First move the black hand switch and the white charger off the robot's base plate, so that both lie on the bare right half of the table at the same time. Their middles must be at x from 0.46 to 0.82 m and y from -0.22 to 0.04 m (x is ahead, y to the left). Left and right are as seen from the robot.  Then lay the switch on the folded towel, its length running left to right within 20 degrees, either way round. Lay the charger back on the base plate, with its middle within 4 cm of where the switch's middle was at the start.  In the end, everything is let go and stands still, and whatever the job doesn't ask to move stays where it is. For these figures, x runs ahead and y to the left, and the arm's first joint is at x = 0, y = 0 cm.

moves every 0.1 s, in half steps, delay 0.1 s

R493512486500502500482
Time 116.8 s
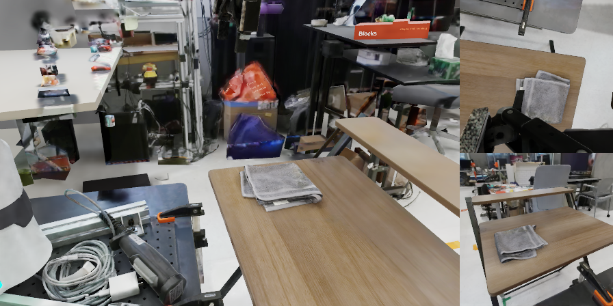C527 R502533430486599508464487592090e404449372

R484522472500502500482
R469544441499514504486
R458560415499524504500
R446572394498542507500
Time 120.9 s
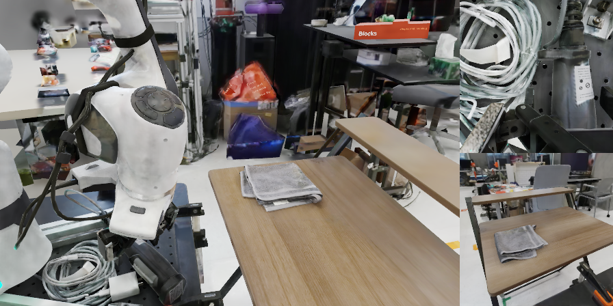C527 R455617378474593527573501568072e422452368

R507502508501494497500
R505498509501494497500
R505498509501494497500
R503498508
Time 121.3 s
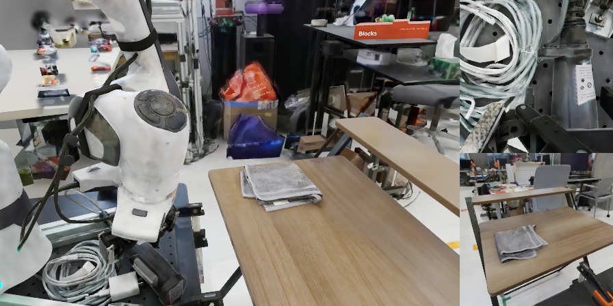C527 R456618378473593527572501569072e424453368

R502498506
hold
hold
hold
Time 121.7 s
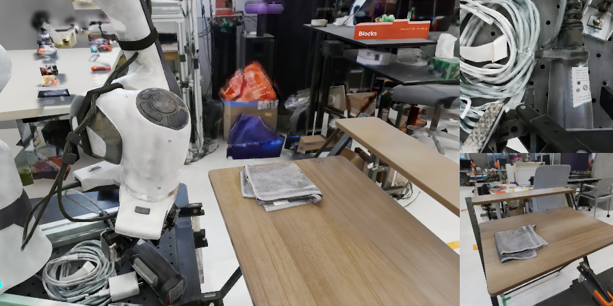C527 R456618379473593526571500571072e424453368

hold
R500500500500500500460
R500498500500500500460
R500498500500500500460
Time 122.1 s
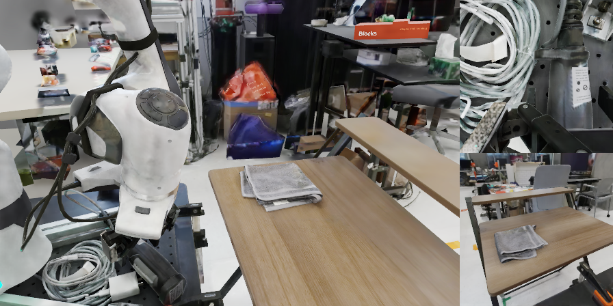C527 R456618379473593526571500571064e424453368

R500498500500500500460
R500498500500500500460
R500498500500500500460
R502486499500500500460
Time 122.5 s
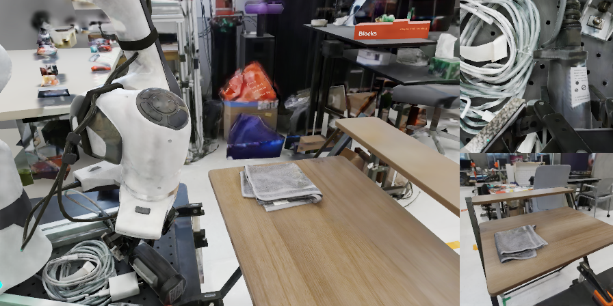C527 R456618379474593526571500571044e424453368

R504472501500500500460
R513442502
R520414502
R549386500
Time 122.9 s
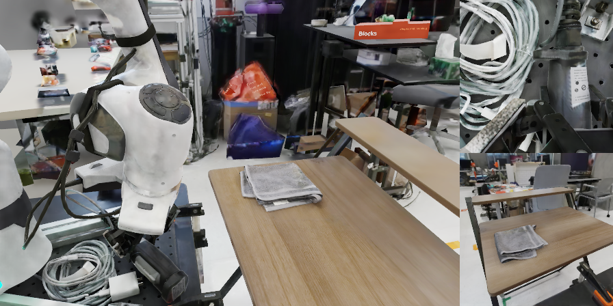C527 R457616379473593525570500572044e420452368

R574370493499508498490
R607382486499510496490
R627404481497512497490
R640438477494510500490
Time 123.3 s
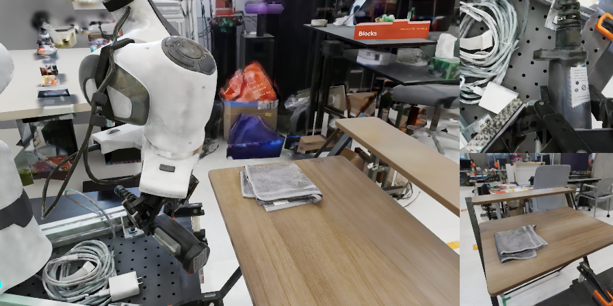C527 R469600380476594526571498571044e408450367

R648468474492510503490
R655492471494510506490
R660508472493510509490
R663516470493508509490
